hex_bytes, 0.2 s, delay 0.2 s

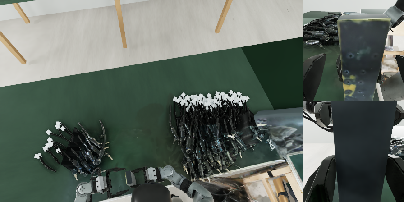R -86 961 86, -97 -11 -20, -20 2 98, 49. L -109 915 81, 98 -1 22, 22 -1 -98, 82. Camera 1054, 0 89 45, 100 -1 0

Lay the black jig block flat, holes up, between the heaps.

7C27FB7F28018037FEE6A7F38068578008008000DC
